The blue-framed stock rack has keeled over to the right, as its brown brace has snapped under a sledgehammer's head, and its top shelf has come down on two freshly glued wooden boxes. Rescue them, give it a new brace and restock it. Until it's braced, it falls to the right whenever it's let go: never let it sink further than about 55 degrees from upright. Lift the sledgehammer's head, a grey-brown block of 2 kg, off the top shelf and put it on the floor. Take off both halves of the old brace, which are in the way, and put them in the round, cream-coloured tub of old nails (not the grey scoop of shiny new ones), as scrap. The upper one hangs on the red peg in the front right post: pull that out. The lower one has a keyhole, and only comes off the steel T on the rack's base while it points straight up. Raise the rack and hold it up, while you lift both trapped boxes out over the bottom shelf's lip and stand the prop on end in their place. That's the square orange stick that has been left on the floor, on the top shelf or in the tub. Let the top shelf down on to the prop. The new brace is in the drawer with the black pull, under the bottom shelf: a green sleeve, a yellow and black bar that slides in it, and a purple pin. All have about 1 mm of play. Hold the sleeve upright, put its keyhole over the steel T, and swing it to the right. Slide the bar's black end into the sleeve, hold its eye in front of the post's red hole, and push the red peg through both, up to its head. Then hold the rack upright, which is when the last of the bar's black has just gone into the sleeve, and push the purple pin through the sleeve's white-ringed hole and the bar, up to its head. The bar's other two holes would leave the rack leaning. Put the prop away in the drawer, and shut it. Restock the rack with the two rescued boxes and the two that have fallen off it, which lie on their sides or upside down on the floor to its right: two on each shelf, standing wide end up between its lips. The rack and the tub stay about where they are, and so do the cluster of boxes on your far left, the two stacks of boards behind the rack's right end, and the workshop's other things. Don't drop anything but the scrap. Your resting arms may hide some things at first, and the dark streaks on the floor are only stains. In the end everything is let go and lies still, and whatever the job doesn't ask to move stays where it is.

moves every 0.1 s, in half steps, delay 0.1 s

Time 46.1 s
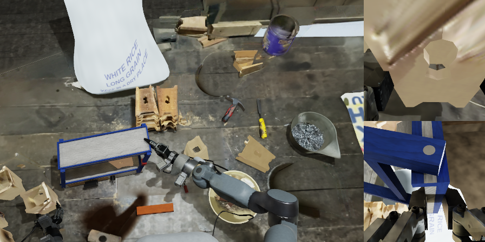C565 R463804371417500556500400499016e586752286 L349851317455535582588501548077e400754198

R490496495 L470532535501494501490e531542550
R490496495 L478540511500494500490
R490496495 L486540505
R490496495 L493534501
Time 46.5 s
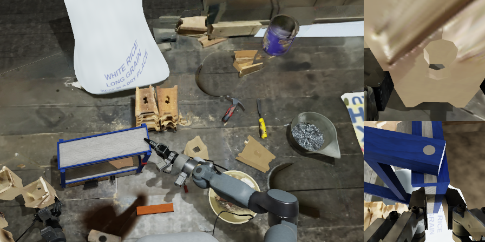C565 R463804371417500556500400499016e586752286 L346858322453534581587501550077e405761207

R490496495 L496526501
R490496495 L494510502500500500514
R490496495 L496500504500500500514e510506502
R490496495 L497498503500498500512e510504499
